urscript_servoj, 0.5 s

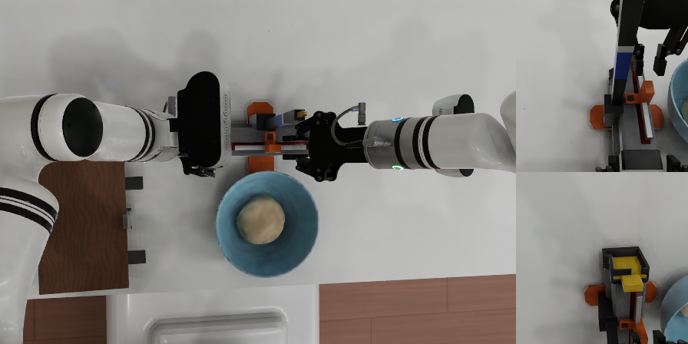R joints 97 103 -54 63 -109 -40 222, 333 -13 109, -1 50 -87, -100 -3 -1, 18. L joints -38 -104 116 44 -86 -60 89, 341 92 62, 2 -54 -84, -100 -3 0, 58. Camera 303 205 854, 0 -22 -98, 1 -98 22
servoj([1.6992, 1.8024, -0.9417, 1.0938, -1.8991, -0.6934, 3.8769]) # right
rq_move(177) # right
servoj([-0.6657, -1.8215, 2.0298, 0.7714, -1.4975, -1.0480, 1.5600]) # left
rq_move(2) # left

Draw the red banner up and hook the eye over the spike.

servoj([1.6694, 1.8560, -0.9454, 1.0227, -1.9024, -0.6835, 3.9102]) # right
rq_move(182) # right
servoj([-0.6915, -1.8707, 2.0219, 0.6837, -1.5045, -1.0208, 1.6073]) # left
rq_move(0) # left
